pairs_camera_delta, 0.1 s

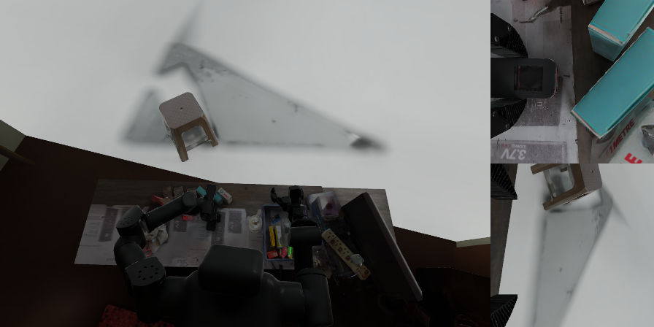R 199 121 1269, -11 -51 85, 99 -10 7, 105. L -181 304 1333, -1 45 89, 100 9 -3, 49. Camera 1373, 0 -40 -92

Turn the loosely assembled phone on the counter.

L: position x=+9 y=+7 z=-2 rotation rx=-0.5 ry=-3.6 rz=-9.4 grip=-7
